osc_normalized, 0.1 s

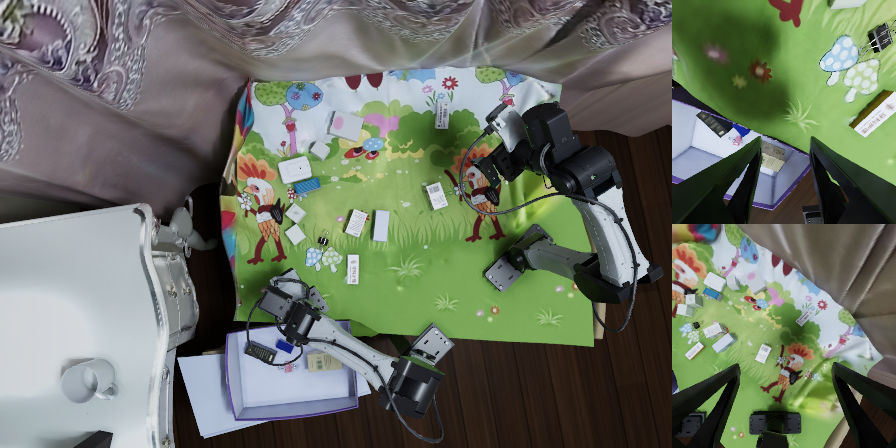R 276 -239 327, 50 -1 -86, -1 -100 0, 98. L 316 291 90, 9 -1 -100, -20 -98 -1, 52. Camera 335 159 1288, 6 -6 -100, -70 -71 0

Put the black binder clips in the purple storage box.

[0.000, 0.000, 0.000, 0.000, 0.000, 0.000, -1.00, 0.041, -0.070, 0.015, 0.002, 0.009, -0.120, -0.05]
